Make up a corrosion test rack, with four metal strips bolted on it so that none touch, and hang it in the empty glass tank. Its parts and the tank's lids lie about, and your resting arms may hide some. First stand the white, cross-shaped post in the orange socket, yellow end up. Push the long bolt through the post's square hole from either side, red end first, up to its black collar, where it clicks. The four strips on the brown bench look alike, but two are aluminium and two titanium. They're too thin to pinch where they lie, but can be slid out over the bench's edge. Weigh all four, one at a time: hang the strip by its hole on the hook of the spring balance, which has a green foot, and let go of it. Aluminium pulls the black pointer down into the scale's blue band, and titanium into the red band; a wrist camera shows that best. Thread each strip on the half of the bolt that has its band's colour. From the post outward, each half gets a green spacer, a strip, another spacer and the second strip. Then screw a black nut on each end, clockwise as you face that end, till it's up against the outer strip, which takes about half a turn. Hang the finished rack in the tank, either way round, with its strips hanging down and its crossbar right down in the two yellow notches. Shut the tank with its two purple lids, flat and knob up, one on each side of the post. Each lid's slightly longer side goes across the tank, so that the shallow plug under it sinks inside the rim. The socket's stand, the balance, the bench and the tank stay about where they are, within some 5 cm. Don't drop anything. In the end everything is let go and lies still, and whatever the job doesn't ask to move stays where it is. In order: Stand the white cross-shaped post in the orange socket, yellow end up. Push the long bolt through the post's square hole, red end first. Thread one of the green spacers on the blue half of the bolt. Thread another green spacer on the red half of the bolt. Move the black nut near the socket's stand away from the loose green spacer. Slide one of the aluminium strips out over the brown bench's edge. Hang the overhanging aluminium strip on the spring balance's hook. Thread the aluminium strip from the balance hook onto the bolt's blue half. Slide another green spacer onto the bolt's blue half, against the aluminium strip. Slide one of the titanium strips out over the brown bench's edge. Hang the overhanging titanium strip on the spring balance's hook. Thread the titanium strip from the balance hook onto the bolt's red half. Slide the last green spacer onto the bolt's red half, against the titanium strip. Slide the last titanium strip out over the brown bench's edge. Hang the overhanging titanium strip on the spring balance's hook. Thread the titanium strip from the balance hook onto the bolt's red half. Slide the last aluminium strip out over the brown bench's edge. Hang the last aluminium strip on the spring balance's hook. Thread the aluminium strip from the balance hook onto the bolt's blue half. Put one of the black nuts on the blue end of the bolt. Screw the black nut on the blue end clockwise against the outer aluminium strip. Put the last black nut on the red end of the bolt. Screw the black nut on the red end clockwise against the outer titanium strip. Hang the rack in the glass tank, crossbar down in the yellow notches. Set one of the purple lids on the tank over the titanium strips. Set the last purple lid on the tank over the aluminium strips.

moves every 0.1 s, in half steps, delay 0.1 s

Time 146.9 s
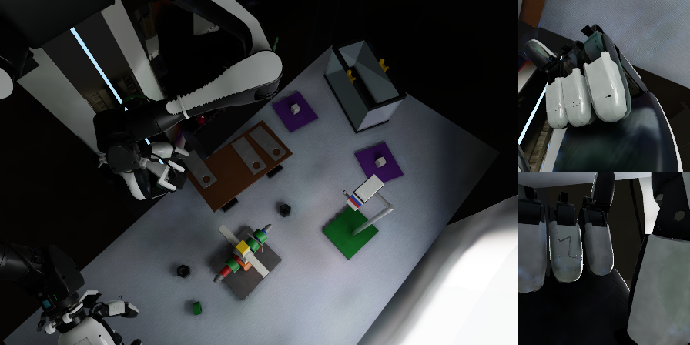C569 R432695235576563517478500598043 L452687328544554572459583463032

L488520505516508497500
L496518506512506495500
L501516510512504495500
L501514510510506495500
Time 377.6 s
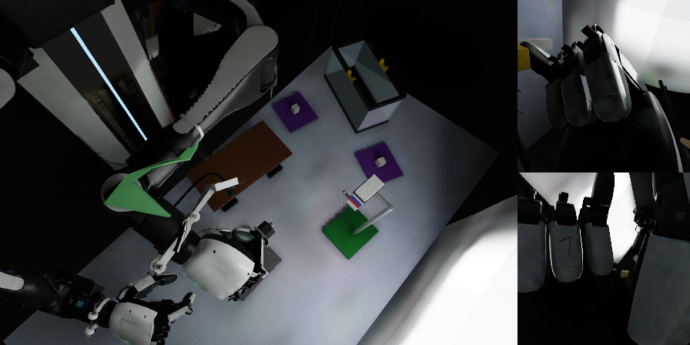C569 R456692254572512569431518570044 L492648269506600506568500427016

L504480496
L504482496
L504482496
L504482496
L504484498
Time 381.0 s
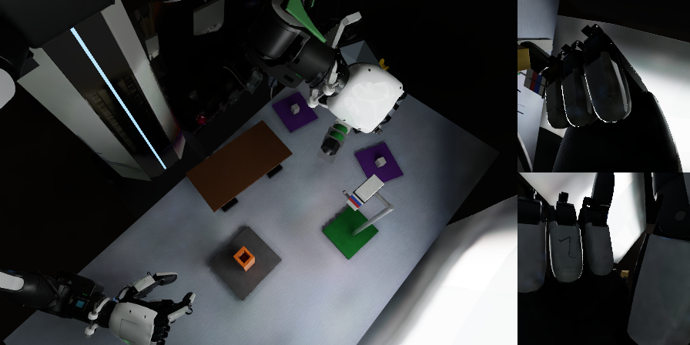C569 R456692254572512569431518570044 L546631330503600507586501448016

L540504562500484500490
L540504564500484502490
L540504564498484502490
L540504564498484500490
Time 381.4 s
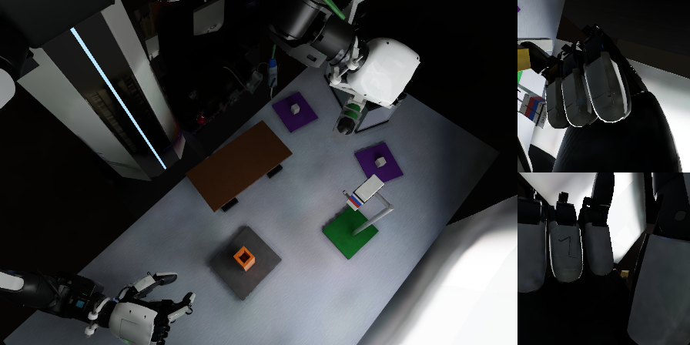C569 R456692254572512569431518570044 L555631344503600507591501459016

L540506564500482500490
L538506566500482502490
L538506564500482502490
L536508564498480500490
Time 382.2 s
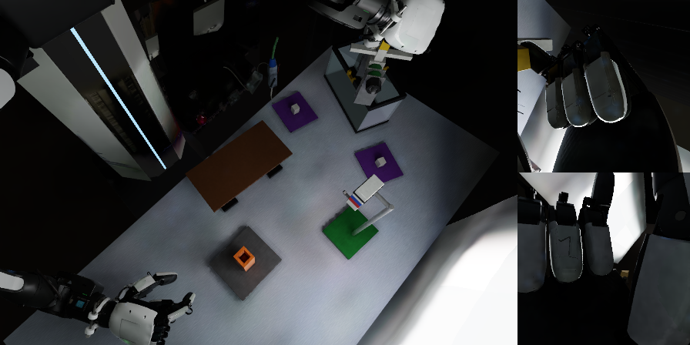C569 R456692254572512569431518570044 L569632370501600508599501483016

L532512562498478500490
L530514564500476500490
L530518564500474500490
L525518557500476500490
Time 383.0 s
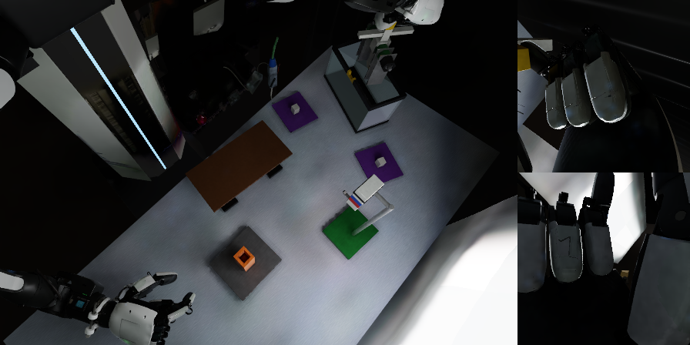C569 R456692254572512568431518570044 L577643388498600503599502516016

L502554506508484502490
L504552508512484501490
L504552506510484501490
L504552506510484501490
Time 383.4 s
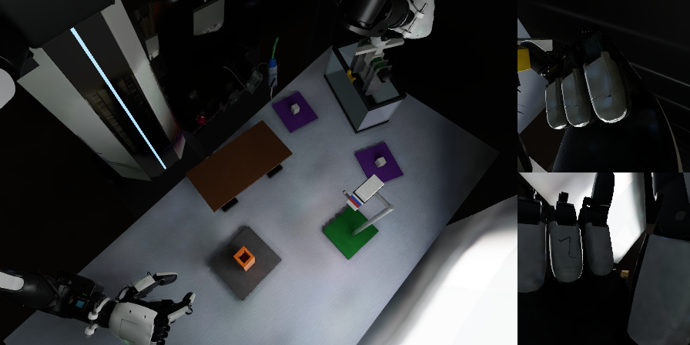C569 R456692254572512568431518570044 L577654388497600502595502530016

L502530506510490501490
L502526506510498501490
L502534504
L500536508504500502490
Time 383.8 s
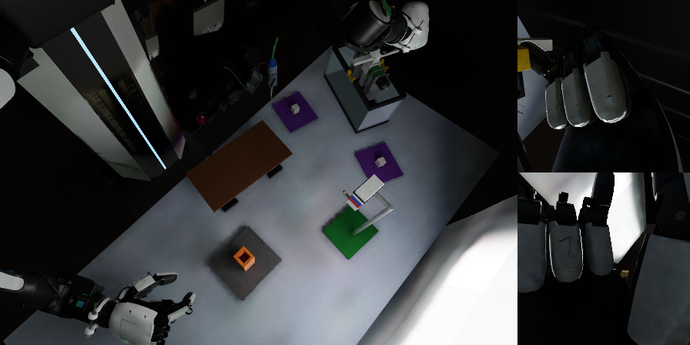C569 R456692254572512568431518570044 L577660388497600504594502535016

L501518510
L500514508
L501516510
L501518510
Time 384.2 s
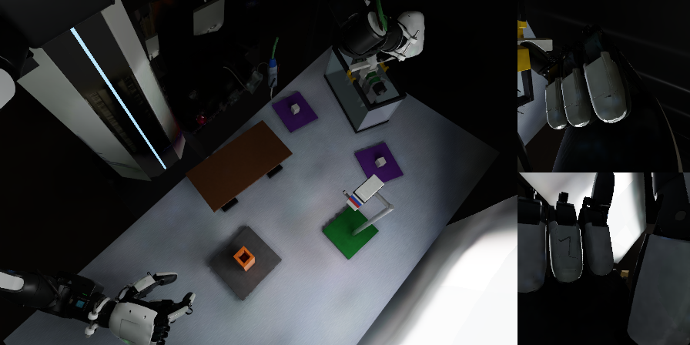C569 R456692254572512568431518570044 L577666387496600504594502534016

L500516508
L501514510
L501514510
L501512510
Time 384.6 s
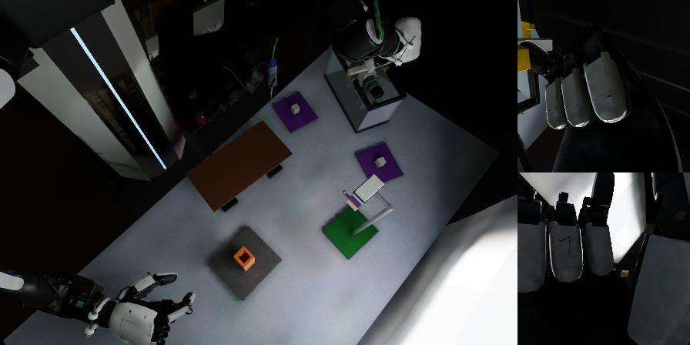C569 R456692254572512568431518570044 L577669387496600504594502534016

L501506510
L503502510
L503498510
L501498510
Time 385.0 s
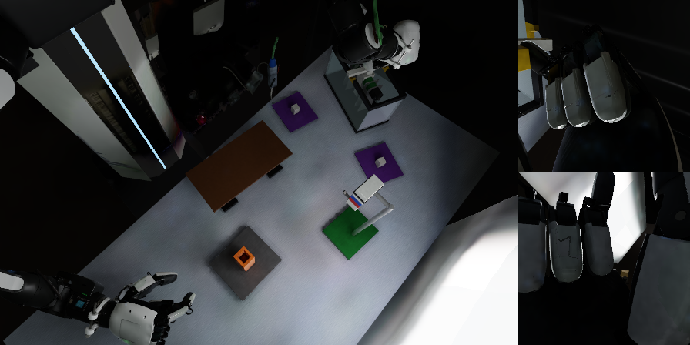C569 R456692254572512568431518570044 L577670387496600505594502533016

L501498510
L501498510
L501498510
L500498508
L502498506
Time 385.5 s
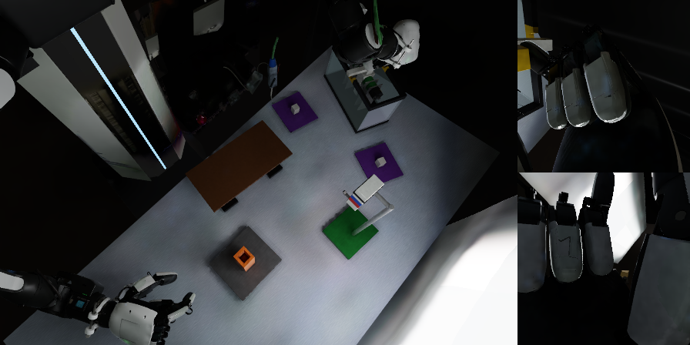C569 R456692254572512568431518570044 L577670388496600505594502534016

L502498504
hold
hold
hold
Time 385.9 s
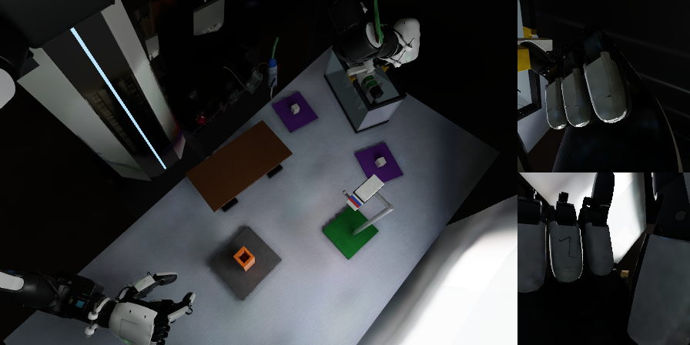C569 R456692254572512568431518570044 L577670388496600505594502534016

L498502498502496498490
L498506496504494496490
L500510496
L500514494
L500516494
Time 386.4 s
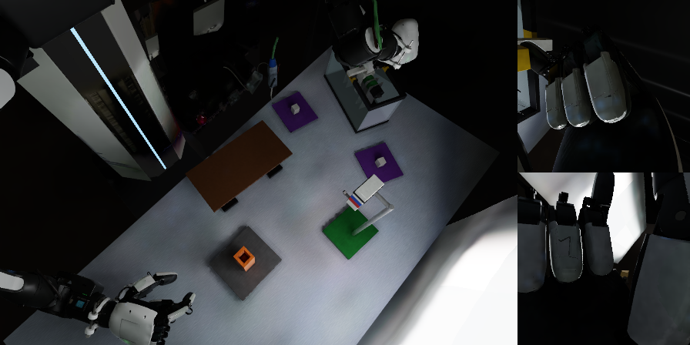C569 R456692254572512568431518570044 L577671388498600507593499537016

L500516496
L498518496
L496518496
L498516498
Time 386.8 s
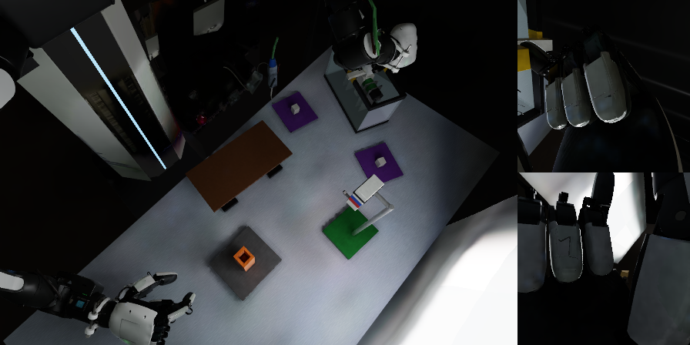C569 R456692254572512568431518570044 L577673388498600507593499537016

L496516498
L500500500500500500490
L500500500
L498504496
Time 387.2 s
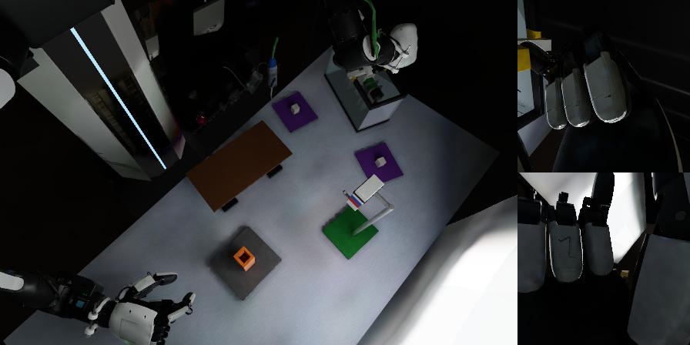C569 R456692254572512568431518570044 L578674389500600508593497537016

L498504498
L498504496498500500528
L498504496498500500528
L496504496500500502520
L496506492498500502513
L496506492498500502509
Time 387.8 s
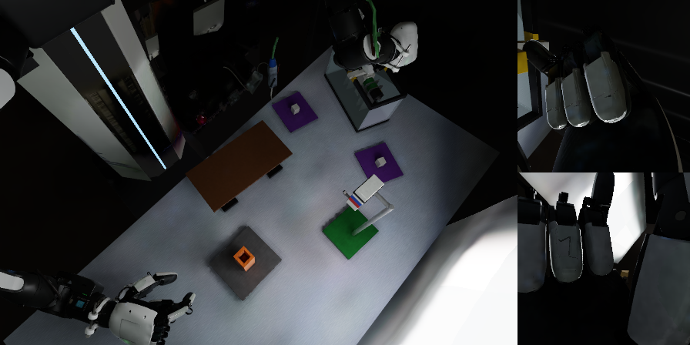C569 R456692254572512568431518570044 L578673390500600509593496537031

L496504494498502502507
L498504496498502500506
L498502496500500500505
L498502498500500502505
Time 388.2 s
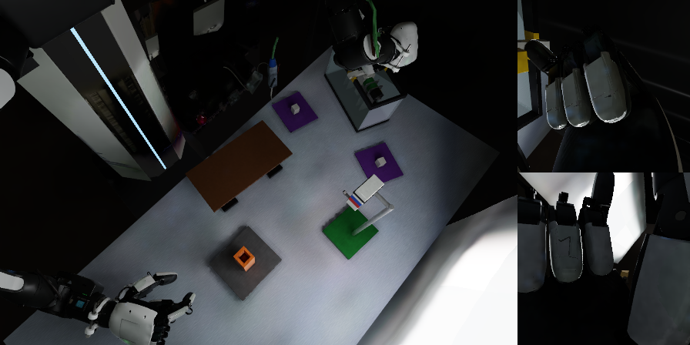C569 R456692254572512568431518570044 L578673389500600508593497537033

L507476476496504500506
L517450455492508498506
L529466438478514497506
L531490438468520498506
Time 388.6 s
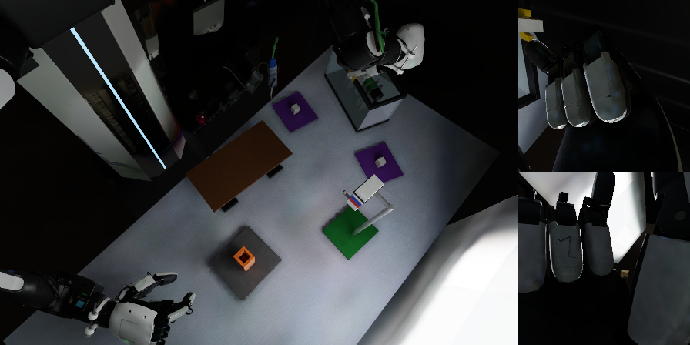C569 R456692254572512568431518570044 L580669383500600505595499532034

L531504444468524500505
L529506448468524500505
L525508450468526502505
L523508455470526504505
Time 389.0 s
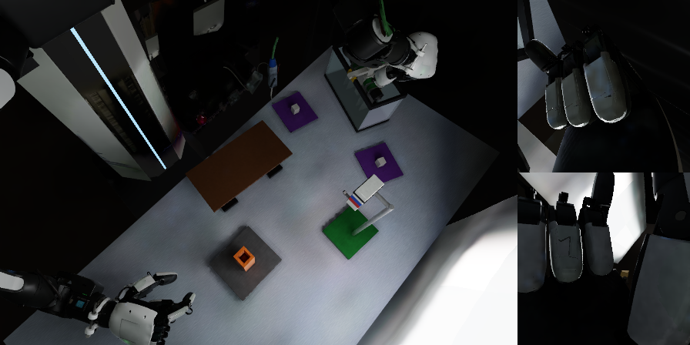C569 R456692254572512568431518570044 L585670369497598480599505512035

L522506457472526506505
L522506457472526508505
L519510455476528507500
L519512455480530507500
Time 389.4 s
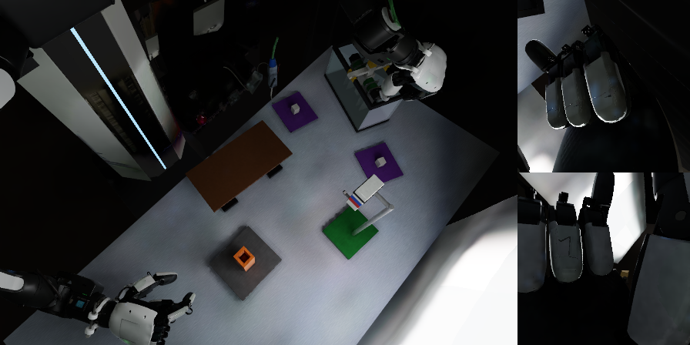C569 R456692254572512568431518570044 L588672360488593465599511494035

L516516457488536505500
L511522455492540504500
L506528462498540502500
L506528466500538498500
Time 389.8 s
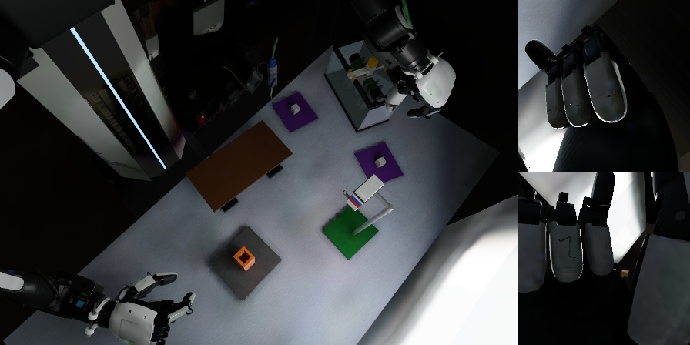C569 R456692254572512568431518570044 L590675352475589462594513469035

L505530474504540494500
L505532478506540494500
L503532482508540492500
L503532484505540490500
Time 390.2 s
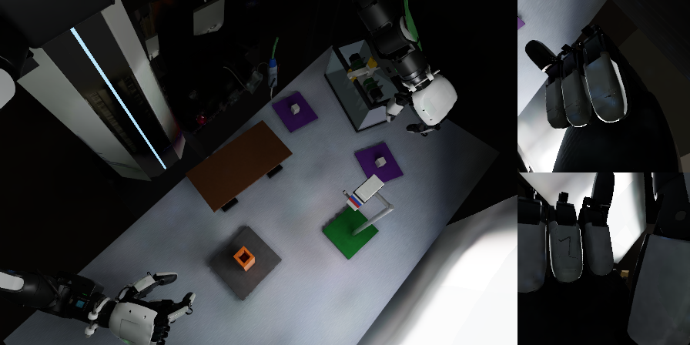C569 R456692254572512568431518570044 L591680347469591473582511444035

L501532482503536490500
L499532482502534492500
L499532484503538490500
L499534486505538488500
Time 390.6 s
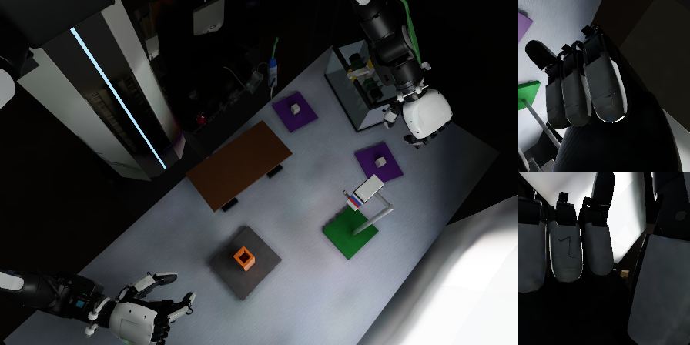C569 R456692254572512568431518570044 L591686344471594485565508425036

L499534484503536486500
L497536482501536486500
L495526488500522494500
L491522490498512498500
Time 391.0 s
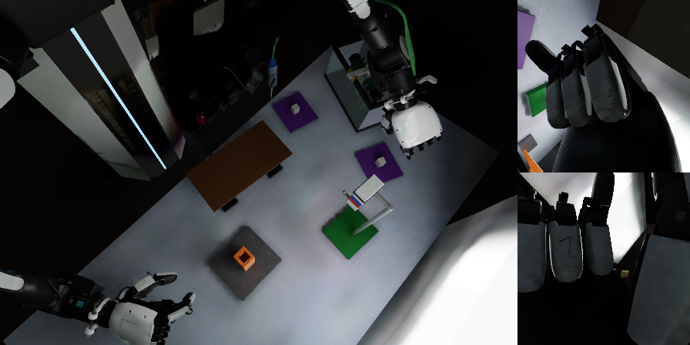C569 R456692254572512568431518570044 L591691341478597493545504411036

L493520490498510496500
L493520490498510496500
L493518490500508496500
L493516490500506496500
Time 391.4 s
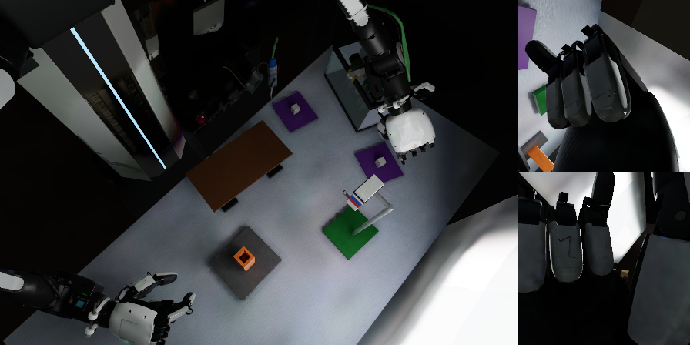C569 R456692254572512568431518570044 L590695339481598494538502408036

L494514492500506498500
L494514492498508498500
L496514492498508498500
L498510496
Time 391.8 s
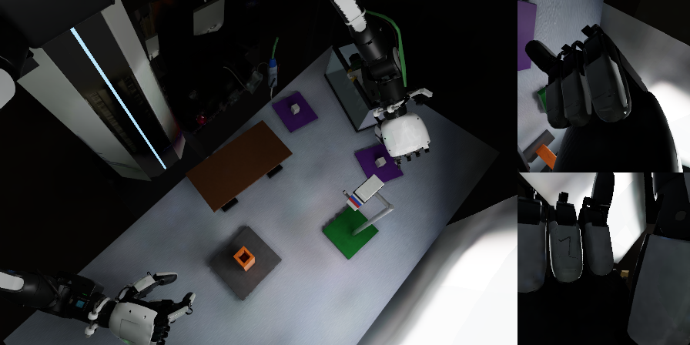C569 R456692254572512568431518570044 L589697337482598493534500406036

L500506500
hold
hold
hold
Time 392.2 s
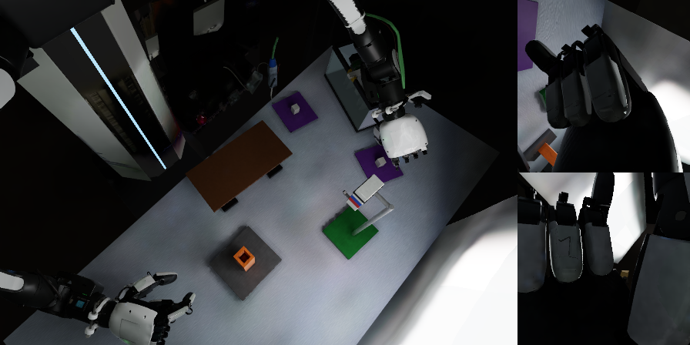C569 R456692254572512568431518570044 L589698337482598493533500406036

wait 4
L487514487502500498500
L477530475
L468538472
L468540474
L483536487
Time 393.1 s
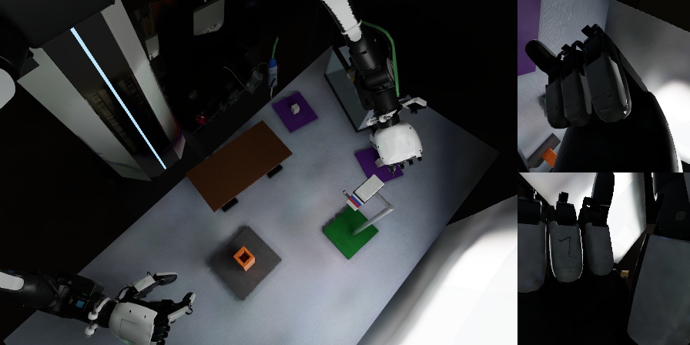C569 R456692254572512568431518570044 L586704333484599495533500406036

L498534494
L504520500500500500463
L502508502502500500463
L500502500500500500477
